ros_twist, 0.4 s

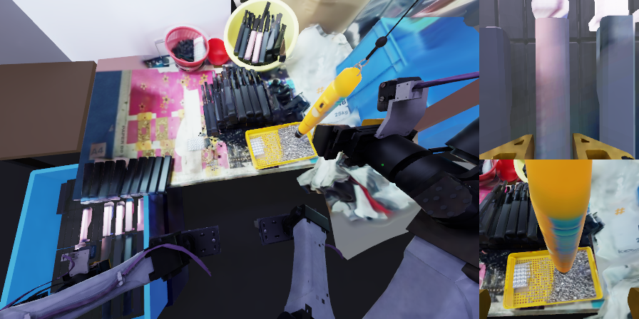R 188 -217 303, 84 -2 -54, -2 -100 1, 93. L -24 510 -168, 38 0 -92, 4 -100 2, 22. Camera 51 36 565, 34 -12 -93, -16 -98 8

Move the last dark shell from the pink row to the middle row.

right_twist: {linear: {x: 0.000, y: 0.000, z: 0.000}, angular: {x: 0.00, y: 0.00, z: 0.00}}
right_gripper: {position: 0.093}
left_twist: {linear: {x: 0.000, y: -0.002, z: 0.011}, angular: {x: -0.02, y: -0.01, z: 0.01}}
left_gripper: {position: 0.037}
